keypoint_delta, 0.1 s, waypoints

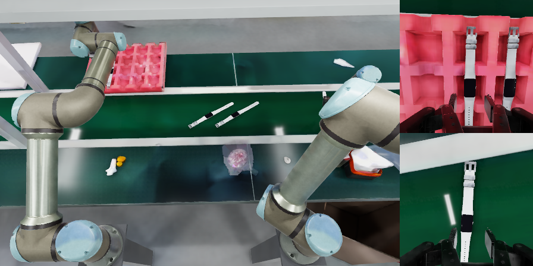R 627 957 700, 4 97 23, -98 0 17, 45. L -510 930 989, -1 99 14, -100 -1 -4, 45. Camera 1026, -1 86 51, 100 1 0

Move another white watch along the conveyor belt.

R506500496497500500506499502 L500499501505501498496500498
